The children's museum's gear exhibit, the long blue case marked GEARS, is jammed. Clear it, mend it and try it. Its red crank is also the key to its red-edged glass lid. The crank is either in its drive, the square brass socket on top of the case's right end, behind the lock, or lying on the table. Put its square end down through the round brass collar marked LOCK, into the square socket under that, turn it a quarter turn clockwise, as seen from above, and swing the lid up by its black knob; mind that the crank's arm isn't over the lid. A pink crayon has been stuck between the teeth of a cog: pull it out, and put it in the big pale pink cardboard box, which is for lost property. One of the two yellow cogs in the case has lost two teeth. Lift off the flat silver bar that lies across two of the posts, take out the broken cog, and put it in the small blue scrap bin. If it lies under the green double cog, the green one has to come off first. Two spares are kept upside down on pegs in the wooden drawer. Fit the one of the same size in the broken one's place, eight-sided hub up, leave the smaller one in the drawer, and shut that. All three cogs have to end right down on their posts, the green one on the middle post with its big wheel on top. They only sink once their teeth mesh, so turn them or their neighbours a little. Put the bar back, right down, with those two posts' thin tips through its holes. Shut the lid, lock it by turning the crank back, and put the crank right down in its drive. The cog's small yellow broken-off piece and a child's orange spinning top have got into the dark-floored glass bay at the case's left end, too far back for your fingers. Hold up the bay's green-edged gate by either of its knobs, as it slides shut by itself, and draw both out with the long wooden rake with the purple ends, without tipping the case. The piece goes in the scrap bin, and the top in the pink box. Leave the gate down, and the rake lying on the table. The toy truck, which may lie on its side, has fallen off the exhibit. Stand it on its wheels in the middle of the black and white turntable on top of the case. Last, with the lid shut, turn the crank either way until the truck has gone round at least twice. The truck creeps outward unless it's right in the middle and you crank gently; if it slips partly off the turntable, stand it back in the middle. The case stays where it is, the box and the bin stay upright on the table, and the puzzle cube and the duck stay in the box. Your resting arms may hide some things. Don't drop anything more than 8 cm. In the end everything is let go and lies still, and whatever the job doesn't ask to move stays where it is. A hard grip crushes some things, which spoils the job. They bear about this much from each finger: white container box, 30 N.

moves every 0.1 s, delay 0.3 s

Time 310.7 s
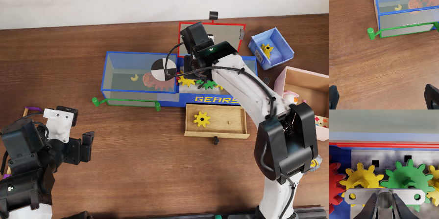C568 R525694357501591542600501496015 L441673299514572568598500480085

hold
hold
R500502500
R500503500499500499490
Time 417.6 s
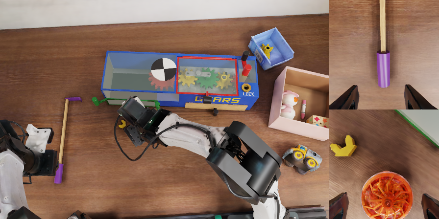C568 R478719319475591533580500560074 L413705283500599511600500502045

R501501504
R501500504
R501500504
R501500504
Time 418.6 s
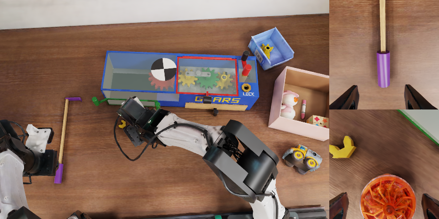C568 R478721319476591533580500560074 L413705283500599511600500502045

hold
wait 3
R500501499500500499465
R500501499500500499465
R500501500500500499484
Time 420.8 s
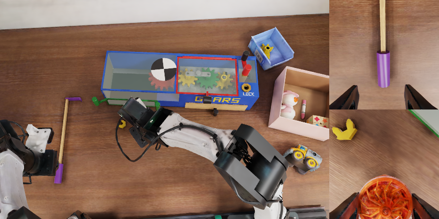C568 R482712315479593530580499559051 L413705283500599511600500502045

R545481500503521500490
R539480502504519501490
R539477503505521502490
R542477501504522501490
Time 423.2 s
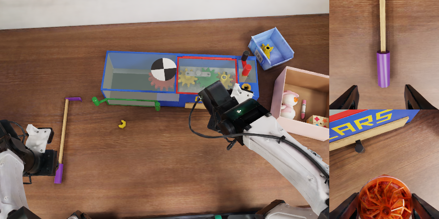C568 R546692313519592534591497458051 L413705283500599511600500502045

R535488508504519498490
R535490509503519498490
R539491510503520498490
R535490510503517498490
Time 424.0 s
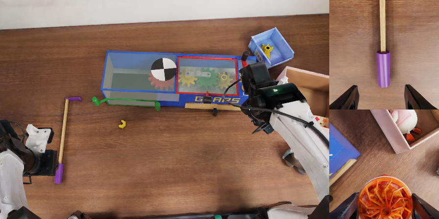C568 R570690317532592524566496425051 L413705283500599511600500502045

R539490510503520497490
R535490509503518497490
R537490508502518497490
R539489509502519497490
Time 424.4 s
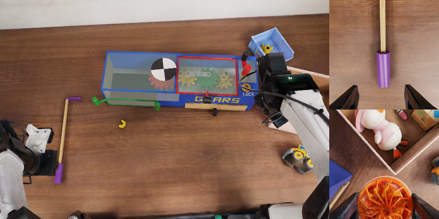C568 R582690321536592517548497413051 L413705283500599511600500502045

R535490509503517496490
R536491508503518496490
R539490509502520496490
R536489508502518496490
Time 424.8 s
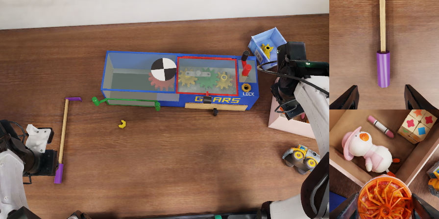C568 R593690324539592509531496405051 L413705283500599511600500502045

R537490508502519496490
R540490508502520496490
R536490508503518496490
R536491506502519496490
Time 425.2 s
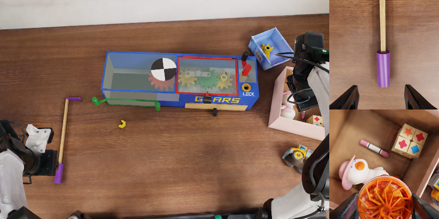C568 R603689328540591502515495401051 L413705283500599511600500502045

R534490507502518496490
R535490508502518496490
R531492506502516496490
R525492506503513497490
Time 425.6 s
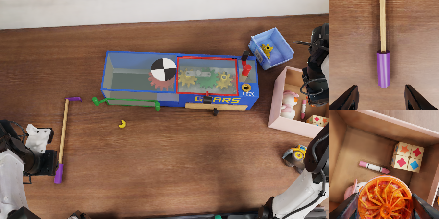C568 R613689331540591495498495400051 L413705283500599511600500502045

R521491506503510497490
R517491504502508497490
R514492503502507497490
R513493502501506498490
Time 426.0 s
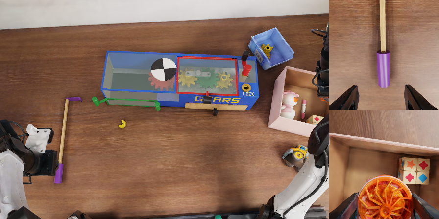C568 R621689334539591490484497401051 L413705283500599511600500502045

R513493501501506498490
R513494501501506498490
R512494501501506498490
R509494500501504498490
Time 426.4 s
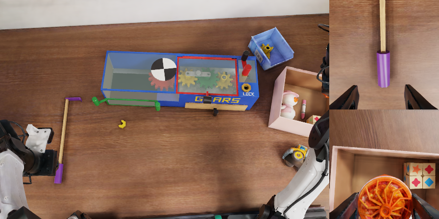C568 R624689336539591489479498402051 L413705283500599511600500502045

R506493498501503498490
R504493497501503498490
R504493498501502498490
R504493498
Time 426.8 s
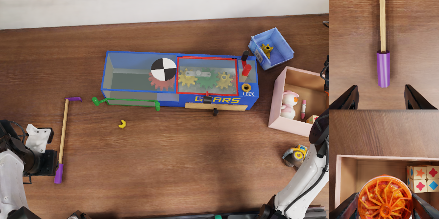C568 R627689337539591488475498403051 L413705283500599511600500502045

R504493497
R504493498
R503493498
R503494499
R502495499
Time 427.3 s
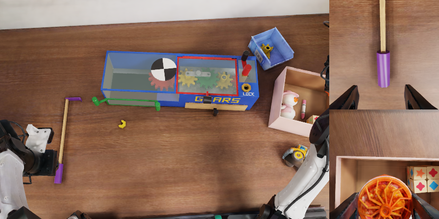C568 R627689337539591488474498403051 L413705283500599511600500502045

R501496499
R501496499
R500497500
R500497500
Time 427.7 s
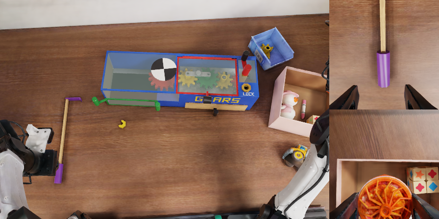C568 R628689337540591488473499404051 L413705283500599511600500502045

R500497500
R500497500
R500497500
R500497500
R500497500
R500498500
R500498500
R500498500
R500498500
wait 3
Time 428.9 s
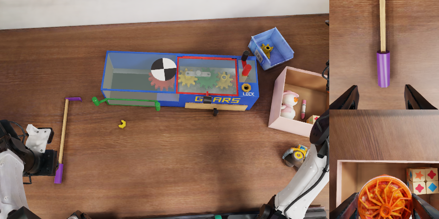C568 R628688337540591488473499404051 L413705283500599511600500502045

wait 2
R499509499501500500490
R499517498502500499490
R497532494
R496544492497500502490
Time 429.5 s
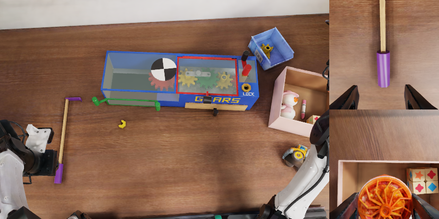C568 R628688337540591489473500404051 L413705283500599511600500502045

R496543492495500503490
R496544492494500503490
R497545494494500503490
R496548492493500503490
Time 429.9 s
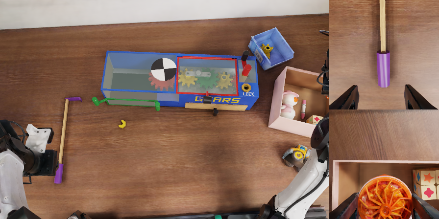C568 R628695337542590492473504404051 L413705283500599511600500502045

R495545492493500504490
R495546490492500504490
R495543491493500504490
R495541491493500504490
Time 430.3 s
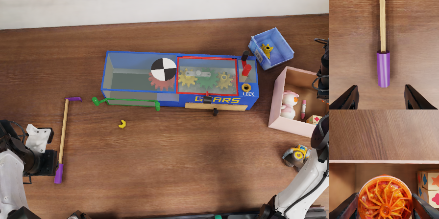C568 R628703337542590493473505404051 L413705283500599511600500502045

R495539491493500504490
R495536491493500504490
R495535492493500503490
R496534494494500503490
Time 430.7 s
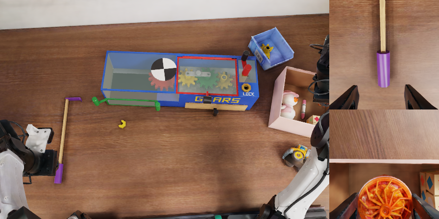C568 R628707337542590492473504404051 L413705283500599511600500502045

R496535495494500503490
R496535495494500503490
R495533493494500503490
R495530492493500503490
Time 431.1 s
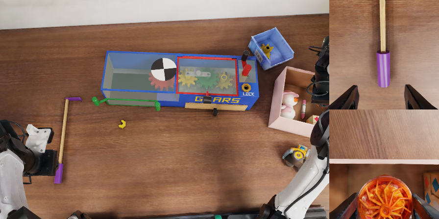C568 R629710337542590493473505404051 L413705283500599511600500502045

R494527491493500503490
R495527491493500503490
R495526491494500503490
R495526491494500503490
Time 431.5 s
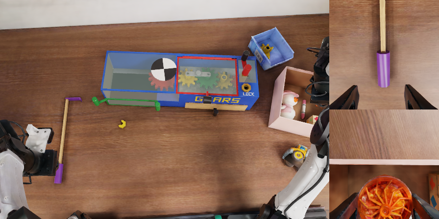C568 R629712338542590493473505404051 L413705283500599511600500502045

R495522492494500503490
R497513496497500502490
R498504499
hold
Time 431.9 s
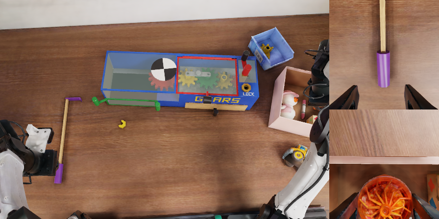C568 R628716336541591489473501404051 L413705283500599511600500502045

hold
hold
hold
hold
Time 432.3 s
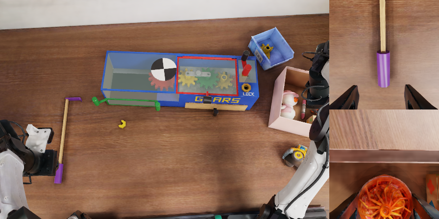C568 R628719335540591487473498404051 L413705283500599511600500502045

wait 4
R500499501500500500514
R500499501500500500512
R500499501500500500508
hold
hold
hold
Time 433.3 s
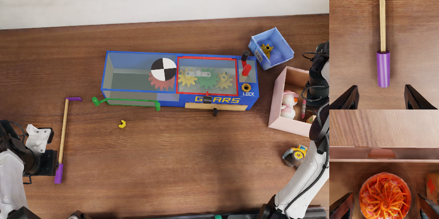C568 R627719335539591487473498404063 L413705283500599511600500502045

hold
hold
R501499501
R501499501
R501499501
R500499502
R500499502
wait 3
R501476502502500499500
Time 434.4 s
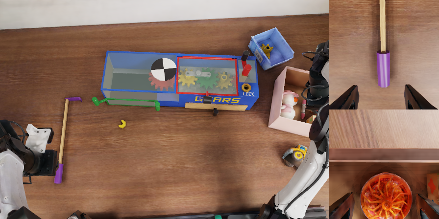C568 R628718336540591488473499404063 L413705283500599511600500502045

R502452504503500498500
R503431505505500498500
R503416506507500497500
R499412507509495498500
R495417508509490499500
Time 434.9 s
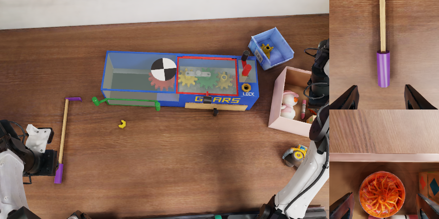C568 R627711335538591484473495404063 L413705283500599511600500502045

R482439504506482500482
R472458502504476500482
R458478499501473500491
R452492497499473501500
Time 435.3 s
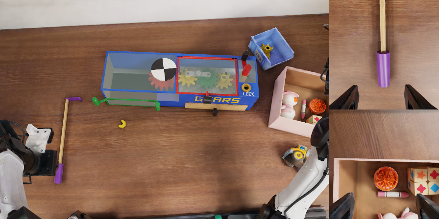C568 R627688337540591491476501403058 L413705283500599511600500502045

R455500494498477501500
R456501493498478500500
R456498492499478500500
R461496492500481500500
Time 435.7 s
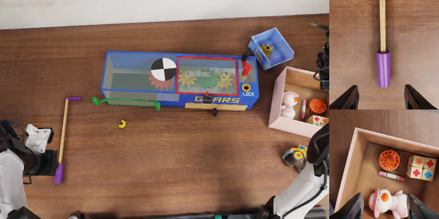C568 R616681337540591504500504400044 L413705283500599511600500502045

R460495492501480500500
R458497491500480499500
R461498491500481499500
R461498492500481499500
